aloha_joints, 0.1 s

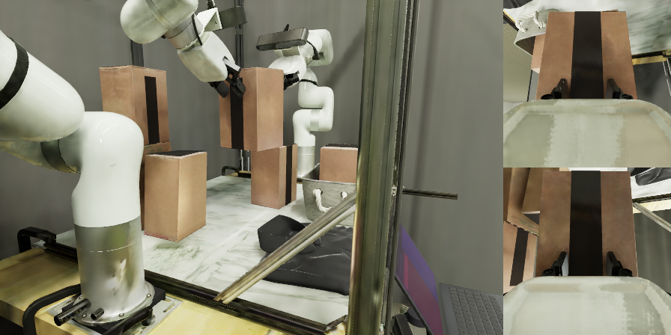R joints 9 -18 -49 -53 24 63, -47 15 378, 22 79 -58, -97 26 -1, 50. L joints 6 -58 -24 -28 36 37, -9 148 376, -20 -74 -64, 96 -26 0, 51. Camera -413 853 330, 44 -88 -19, -90 -44 0
[0.107, -1.013, -0.411, -0.490, 0.631, 0.644, 0.57, 0.155, -0.311, -0.854, -0.924, 0.411, 1.097, 0.57]

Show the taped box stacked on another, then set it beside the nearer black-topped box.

[0.094, -1.030, -0.404, -0.407, 0.666, 0.557, 0.56, 0.137, -0.269, -0.875, -0.835, 0.389, 1.003, 0.56]
